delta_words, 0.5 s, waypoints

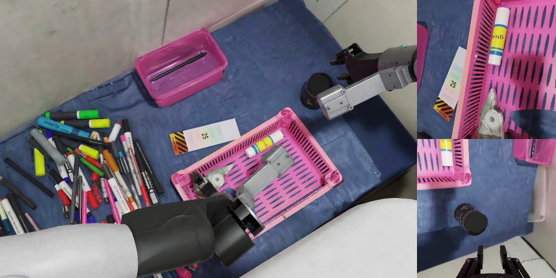R 261 732 422, -28 85 45, -44 -53 72, 25. L -2 864 216, -16 87 46, 63 45 -63, 53. Camera 900, 0 94 35, 100 0 0

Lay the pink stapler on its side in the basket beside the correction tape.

R right 0 close 1 L right 14 up 43 near 16 tipaway 0 close 2
